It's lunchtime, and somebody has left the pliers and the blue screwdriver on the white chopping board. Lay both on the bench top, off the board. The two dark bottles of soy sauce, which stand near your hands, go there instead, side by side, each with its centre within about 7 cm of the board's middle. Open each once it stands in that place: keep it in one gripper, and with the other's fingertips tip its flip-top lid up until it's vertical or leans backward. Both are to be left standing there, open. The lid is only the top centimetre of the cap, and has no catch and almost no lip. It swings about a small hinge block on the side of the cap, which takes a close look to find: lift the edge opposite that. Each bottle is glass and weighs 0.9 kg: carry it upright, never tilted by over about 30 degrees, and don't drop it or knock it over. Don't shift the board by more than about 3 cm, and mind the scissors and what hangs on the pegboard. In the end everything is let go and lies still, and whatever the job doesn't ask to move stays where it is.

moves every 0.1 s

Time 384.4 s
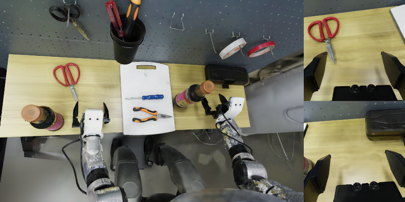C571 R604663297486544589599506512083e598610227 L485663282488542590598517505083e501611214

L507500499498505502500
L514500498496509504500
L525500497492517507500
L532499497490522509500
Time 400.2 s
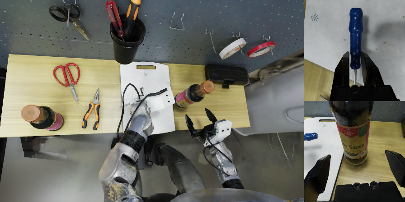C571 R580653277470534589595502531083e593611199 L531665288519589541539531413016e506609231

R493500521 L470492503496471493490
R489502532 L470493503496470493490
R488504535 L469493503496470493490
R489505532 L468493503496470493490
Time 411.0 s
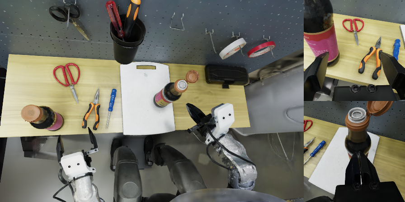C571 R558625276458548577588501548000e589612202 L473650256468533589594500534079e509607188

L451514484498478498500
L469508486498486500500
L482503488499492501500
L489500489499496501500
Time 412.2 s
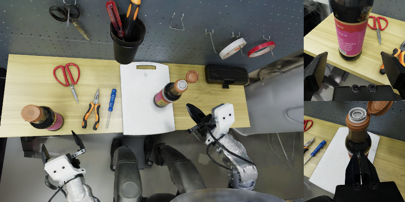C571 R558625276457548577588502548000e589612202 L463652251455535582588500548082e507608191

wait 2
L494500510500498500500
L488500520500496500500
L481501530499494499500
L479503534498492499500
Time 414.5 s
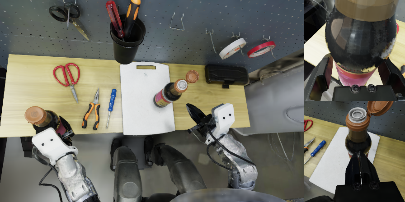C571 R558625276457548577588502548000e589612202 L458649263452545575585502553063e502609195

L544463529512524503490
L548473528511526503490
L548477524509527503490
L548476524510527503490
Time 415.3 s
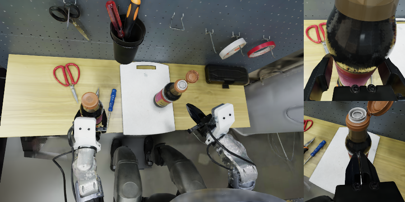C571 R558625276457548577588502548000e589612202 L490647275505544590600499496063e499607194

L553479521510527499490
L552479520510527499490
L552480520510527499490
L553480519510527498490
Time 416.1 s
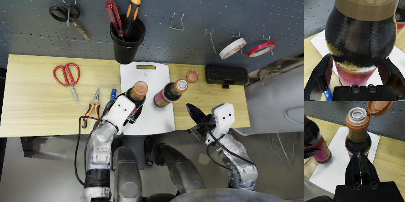C571 R558625276457548577588502548000e589612204 L522647284556542571580497439063e497610209

R483490503500495500500 L540495512508521496490
R471483505500491500500 L525501509508513496490
R463479505499489500500 L514503507508507496490
R460485509498490499500 L508499507508503496490
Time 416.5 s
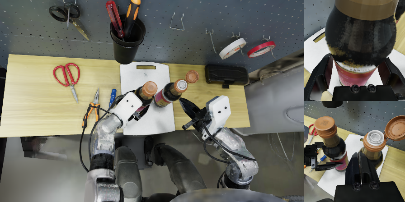C571 R547617279449546573582501557000e586614214 L529650287566538565570498429063e499610218

R462493513498491499500 L505501504505502498490
R472507515497495498500 L503503502503501498490
R481513516498498498500 L503503501
R489510511 L502503501
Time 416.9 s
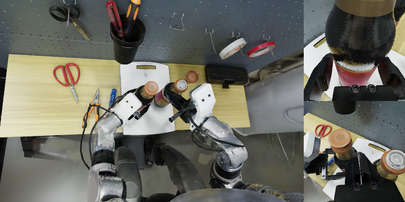C571 R538618283445549568578501562000e580613222 L530650288568533565569500428063e500610221

R494503506e492499500 L502503500
R497499502e494500499 L502503500
R499499502 L501503500
L501503500
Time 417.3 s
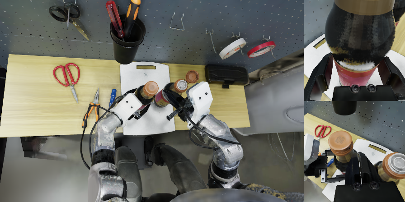C571 R538619284445548568579501562000e579613221 L530650288568533565569500428063e500610222

L502503500
L502502500
L501502500
L502502500
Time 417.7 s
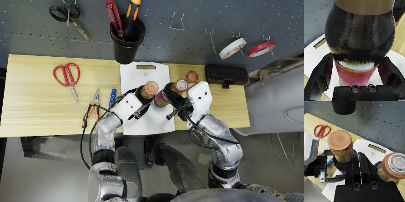C571 R538619284446548569579501562000e579613221 L530650288568533565569500428063e500610222

L502502500
L502502500
L502502500
L502502500
R494502502501498501500 L501502500
R488505503501495502500 L500501500
R486504502501495502500
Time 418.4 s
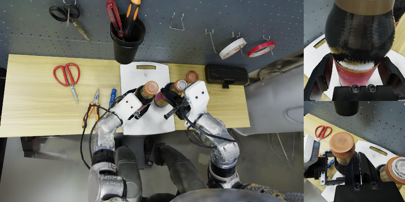C571 R536620285444547568577500564000e578613222 L530650288568533565569500428063e500610222

R489502501501496502500
R492496500501497502500
R494493499501497502500
R494489498501496502500
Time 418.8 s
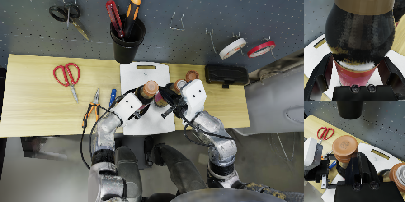C571 R533619286442545567575499566000e578613223 L530650288568533565569500428063e500610222

R494486498501494503500
R491484498502492504500
R491484498502492504500
R487485499502492504500
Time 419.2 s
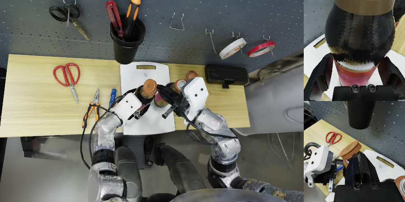C571 R530613286434541563569500573000e578612226 L530650288568533565569500428063e500610222

R483487500502491504500
R480494500502492503500
R478498500501493503500
R480501500501495503500
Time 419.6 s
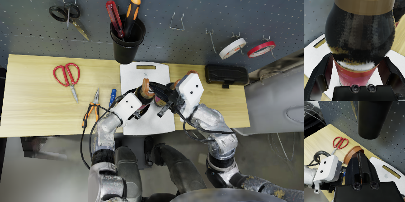C571 R523611286428537558563500578000e577611229 L530650288568533565569500428063e500610222

R482502500501496502500
R487503500500497502500
R490503499
R503494498
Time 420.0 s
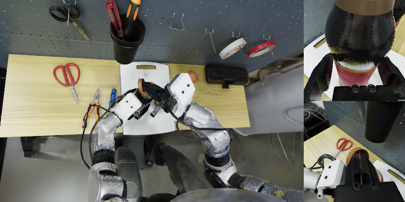C571 R519612286426536556560500580000e576611229 L530650288568533565569500428063e500610222

R514485496
R525485487
R531490479
R521495483
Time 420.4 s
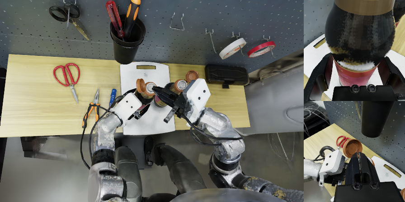C571 R527609282425536556560500580000e580612228 L530650288568533565569500428063e500610222

R508495492
R501497498
hold
hold
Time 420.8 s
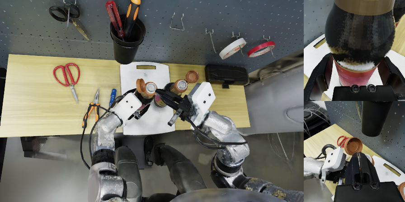C571 R528608281425536556560501580000e581612227 L530650288568533565569500428063e500610222

R505498498500502500500 L500501500499500500521
R509497497500503500500 L500502500499500500521
R515495496500505500514 L501500500500500500516
R519494496500506500509 L503495502
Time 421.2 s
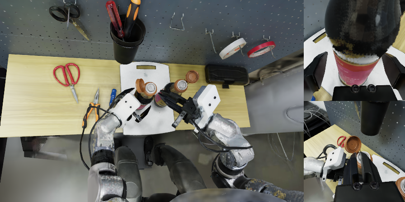C571 R531606279426535557562501579007e582612226 L529652287567536565570498429082e500610221

R524492495500508500539 L496493496
R527491494500509499533 L488493488
R527491495500509499540 L478491480
R525493496499509499530 L471487478
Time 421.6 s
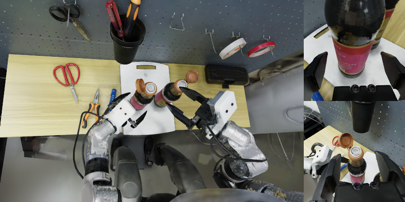C571 R539603277430535563567502574058e583613225 L524651281567536564569500428082e497610216

R520494497499508500531 L473487481
R519493499501508499519 L478488486
R513495499502505499508 L488491494
R507496499502503500500 L494494499
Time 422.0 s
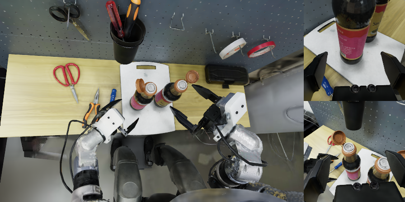C571 R543602277435536567572502569082e579613223 L517649275568535564569499428082e493608210

R503497499 L497496502
R502496500 L497497501
R501496500 L497498501
R501497500 L497498501
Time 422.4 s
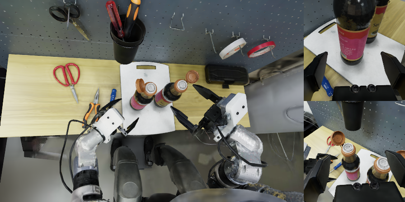C571 R544602277435536567573502569082e578613223 L517648276568535565569500428082e493608210

R501498499 L498498501
R501497499
R501496500
R501496500
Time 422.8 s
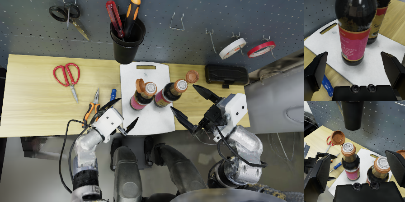C571 R544602277436536567573502569082e578613222 L517648276568534565569500428082e493608210

R501497500
R501497500
R501497499
R500497499
R500497499
R500496500
R500496500
R500496499
R501497499
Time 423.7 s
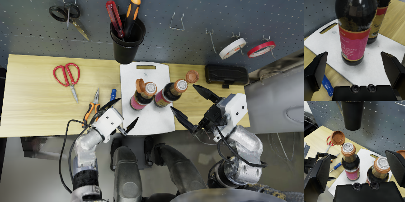C571 R544602277436536567573502569082e578613222 L517648276568534565569500428082e493608210

R501497499
R500496500
R501496500
R501497499
R501497499
R500496500
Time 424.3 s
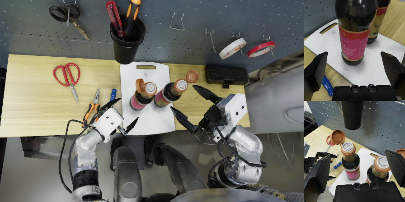C571 R544602277436536567573502569082e578613222 L517648276568534565569500428082e493608210

R500495500
R500496500
R500497499
R500497499
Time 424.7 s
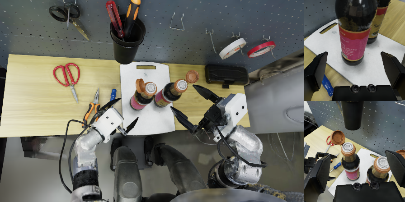C571 R544602277436536567573501569082e578613222 L517648276568534565569500428082e493608210

R500497499
R500496500
R501496500
R501497499
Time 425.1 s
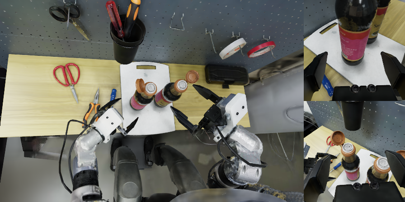C571 R544602277436536568573501569082e578613222 L517648276568534565569500428082e493608210

R501497499
R501497499
R501496500
R501496500
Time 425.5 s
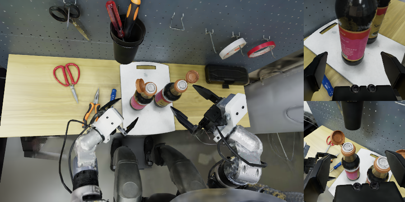C571 R544602277436536568573501569082e578613222 L517648276568534565569500428082e493608210

R500496499
R500497499
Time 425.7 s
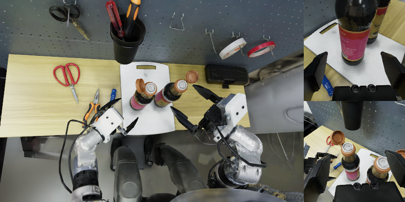C571 R544602277436536568573502568082e578613222 L517648276568534565569500428082e493608210

done
